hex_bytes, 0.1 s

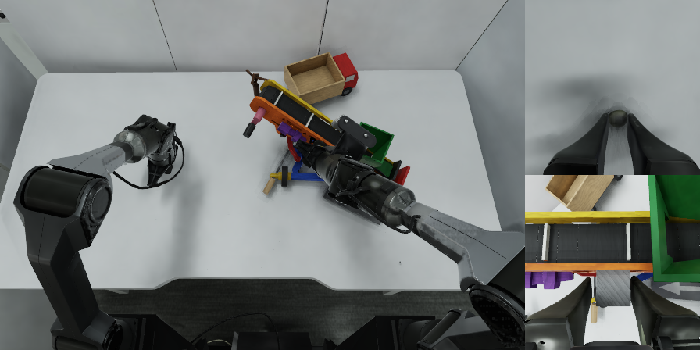R 112 705 348, -7 80 59, 83 37 -41, 40. L -254 828 399, -15 97 20, 25 -16 96, 20. Camera 847, -2 92 40, 100 2 0

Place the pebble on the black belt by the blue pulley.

80880F74F8077FD7F197B8038027708087EE7F3FFF
